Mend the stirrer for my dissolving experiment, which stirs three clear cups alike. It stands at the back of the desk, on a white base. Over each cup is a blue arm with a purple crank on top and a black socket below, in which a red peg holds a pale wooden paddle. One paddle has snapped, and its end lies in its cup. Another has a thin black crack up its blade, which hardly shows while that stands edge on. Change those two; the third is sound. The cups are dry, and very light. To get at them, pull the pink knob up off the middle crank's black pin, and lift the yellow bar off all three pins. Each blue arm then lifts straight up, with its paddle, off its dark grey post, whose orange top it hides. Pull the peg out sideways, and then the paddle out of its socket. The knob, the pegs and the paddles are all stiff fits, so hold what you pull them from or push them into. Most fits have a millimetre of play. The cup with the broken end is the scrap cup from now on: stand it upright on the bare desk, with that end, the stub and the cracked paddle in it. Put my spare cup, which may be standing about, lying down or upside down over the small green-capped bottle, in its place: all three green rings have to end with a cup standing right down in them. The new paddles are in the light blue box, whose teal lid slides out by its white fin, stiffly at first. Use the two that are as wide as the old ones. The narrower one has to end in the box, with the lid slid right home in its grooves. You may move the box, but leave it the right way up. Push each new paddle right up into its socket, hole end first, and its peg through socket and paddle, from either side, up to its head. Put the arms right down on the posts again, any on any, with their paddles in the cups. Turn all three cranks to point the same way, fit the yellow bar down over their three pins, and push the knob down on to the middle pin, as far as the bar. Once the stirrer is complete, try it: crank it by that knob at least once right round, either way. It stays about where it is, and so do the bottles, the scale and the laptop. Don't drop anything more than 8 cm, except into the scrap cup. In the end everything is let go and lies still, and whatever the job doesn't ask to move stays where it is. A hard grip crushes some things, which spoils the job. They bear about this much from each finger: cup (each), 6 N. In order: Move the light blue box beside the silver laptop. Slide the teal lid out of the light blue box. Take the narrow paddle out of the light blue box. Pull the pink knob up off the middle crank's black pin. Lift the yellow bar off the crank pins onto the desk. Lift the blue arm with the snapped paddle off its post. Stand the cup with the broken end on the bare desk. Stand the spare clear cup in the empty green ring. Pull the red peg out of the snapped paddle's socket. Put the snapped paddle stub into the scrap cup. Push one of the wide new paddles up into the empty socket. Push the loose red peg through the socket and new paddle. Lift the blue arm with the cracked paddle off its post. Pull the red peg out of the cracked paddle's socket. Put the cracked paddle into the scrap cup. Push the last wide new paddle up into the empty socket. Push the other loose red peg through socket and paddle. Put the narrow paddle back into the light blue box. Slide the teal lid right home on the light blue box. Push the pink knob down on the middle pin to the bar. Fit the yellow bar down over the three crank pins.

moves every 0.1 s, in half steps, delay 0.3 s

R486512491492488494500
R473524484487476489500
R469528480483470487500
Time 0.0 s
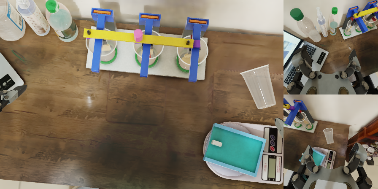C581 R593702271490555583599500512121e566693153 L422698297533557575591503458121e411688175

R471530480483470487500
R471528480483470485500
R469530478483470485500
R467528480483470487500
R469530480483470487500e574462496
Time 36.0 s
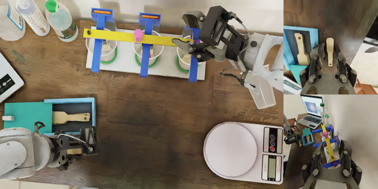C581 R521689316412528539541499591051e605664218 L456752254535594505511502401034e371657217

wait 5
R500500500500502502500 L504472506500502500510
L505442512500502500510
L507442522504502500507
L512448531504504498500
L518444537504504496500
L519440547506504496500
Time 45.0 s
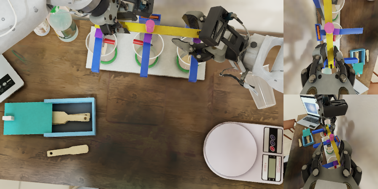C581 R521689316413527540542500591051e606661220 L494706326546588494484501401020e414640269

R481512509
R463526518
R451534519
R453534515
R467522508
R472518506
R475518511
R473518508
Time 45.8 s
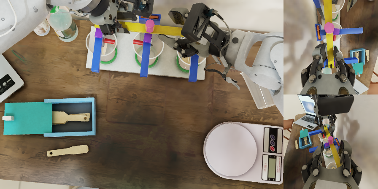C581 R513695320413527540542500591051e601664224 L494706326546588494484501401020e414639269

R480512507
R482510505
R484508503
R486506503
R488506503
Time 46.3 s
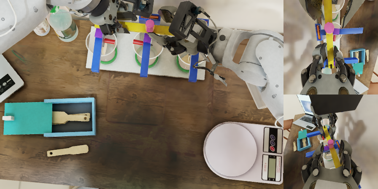C581 R508698323413527540542500591051e597665227 L494706326546588494484501401020e414639269

R488506503
R488504503
R490504503
R494502502
hold
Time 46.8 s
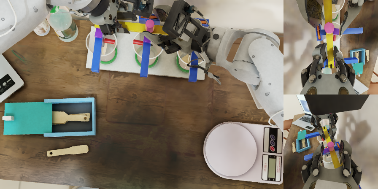C581 R505699324413527540542500591051e595666229 L494706326546588494484501401020e414639269

R498500502502500500460
R498500500502500500460
R498502500500500500463
R500502500500500500480
R500502500500500500480
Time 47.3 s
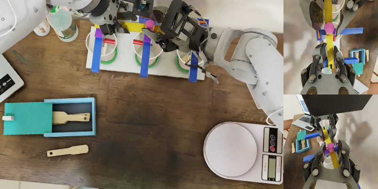C581 R504699324412527540542499591021e594666229 L494706326546588494484501401020e414639269

R500502500500500500480
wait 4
R500490500
R500480500
R500468500
R500458502
R500454502
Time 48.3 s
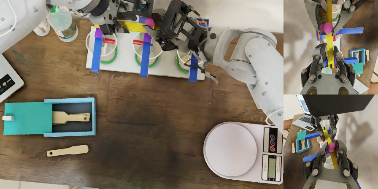C581 R504699324413528540542500591021e594666229 L494706326546588494484501401020e414639269

R500458502
R500474502
R500484502
R500492502
R500492502
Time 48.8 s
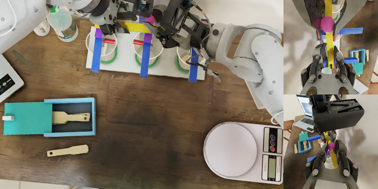C581 R504692324413527540542500591021e596664229 L494706326546588494484501401020e414639269

R500492500
R500492500
R500492500
R500494502
hold
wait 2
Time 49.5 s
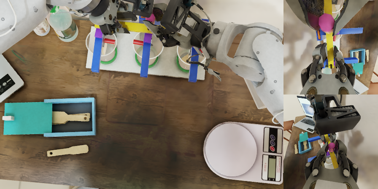C581 R504691324413527540542499591021e596664229 L494706326546588494484501401020e414639269

hold
L500498500500500500515
L500498500500500500515
R502506470500502498490 L500498500500500500512
R503512442500506498490 L502496498
R506522424498506498490 L502496498
R505520448 Le500482504
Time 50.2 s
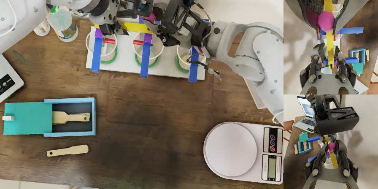C581 R504690323413527541543499590021e597664227 L494706326546589494485501401032e414639269

R505522448498504498490 L516500497e512480507
R506528438498508498490 L530500496502500504500
R504534424498506498490e526516439 L545500493
R503526448e514514459 L530498494
R503526452498504500490 L526500496500502502500
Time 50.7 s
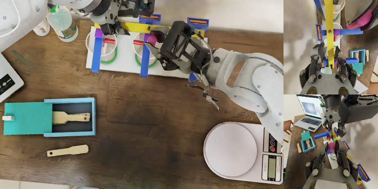C581 R505694308416528547548498588021e605665217 L497706326545589495485502401032e416637270

R505530444500506500490 L534500498
R504540426498504500490 L545500493500500502500
R503530450 L528500496
R503532452496504498490 L512502499
R505534444500506498490
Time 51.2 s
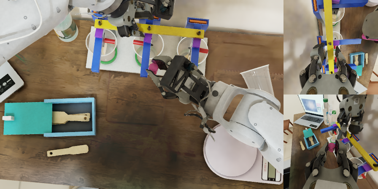C581 R506700294418528550552498585021e609667206 L505706325544590495484502401032e422637271

R502546428498504498490 L500504500
R503534452 L502504498e504484502
R501532452496504500490e504506464 L502502498e504482502
R503538444498506500490e504506458
R502548430496506500490
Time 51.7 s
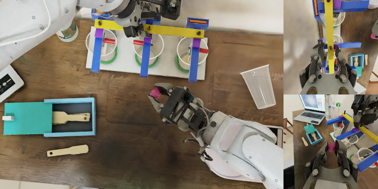C581 R507708282420529553555498584021e613666197 L507706324544590494484501401032e424636272

R503534454
R501534454498502500490 L502500498500500500467
R503540448500504500490 L500500500500500500467
R502554432496504498490 L500500500500500500480
R501536454 L500500500500500500481
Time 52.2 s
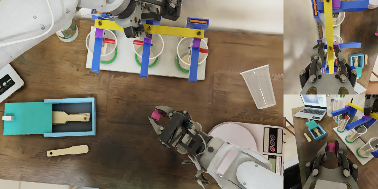C581 R508715272423529558559497580021e614667190 L507706324543590495485501401020e424635272

R501536456496504500490 L500500500500500500481
R503544450 Le504486502
R502558434496504500490 Le504484502
R502540458
R500540458498502500490 L500494500
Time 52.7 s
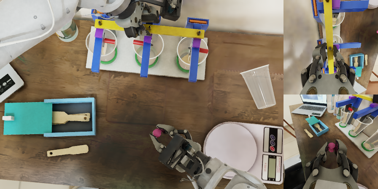C581 R509725260426529560562497578021e613667185 L507706324544590494484501401020e424634272

R500544458500504500490 L500490500
R499552450496504498490e488516473 L500488500
R498532466e489512477 L500490500
R499528480 L500482500
R501530488 L500474500
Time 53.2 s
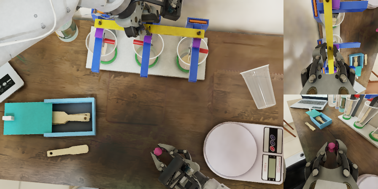C581 R510736250428530563565496576021e612670181 L507705324543590494484501401020e424632272

R501530490 L502472502
R497522490 L502480502
R496516492 L500484500
R496516492 L500484500
R498516494 L500484500e502478502
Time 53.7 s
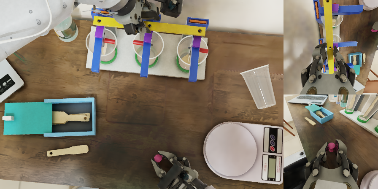C581 R510742247429531563566497575021e610673179 L507701324543590495484501401020e424630273

R496514494 L502486500
R496512494 L498488500
R496512494 L498488500
R498512494 L498490500
R498508494 L500496500
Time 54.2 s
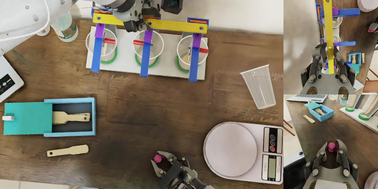C581 R510745247429531563566497575021e608674179 L507697324543590494484502401020e423627273

R496504492
R496502492500500500525
R496502494500500500525
R496502494498500500520
R498502494
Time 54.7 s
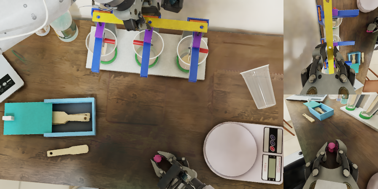C581 R510746247429531563566497575025e608675179 L507696324543590495484502401020e423626273

R498500496
hold
hold
hold
hold
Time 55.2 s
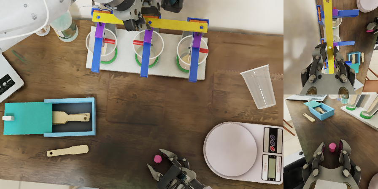C581 R510746246429531563566497575045e609674179 L507696324543590494484501401020e422626272

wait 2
R511484491 L512502473500500498490
R523468479 L523504445500498494490
R529462476 L526504429500500492490
R521472483 L517504449
R508488492 L519508451
L527514446502498498490
L530518432
L519514449e492522498
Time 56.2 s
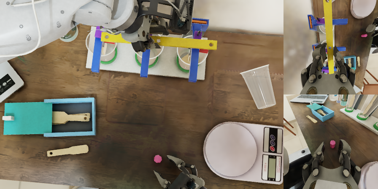C581 R514740242429532563566497575045e613668177 L513697312547588496487503401020e417627272

L517520455500500500490e498526498
L523528449502496500490
L528534436502500502490
L519524453
L513532457500500504490
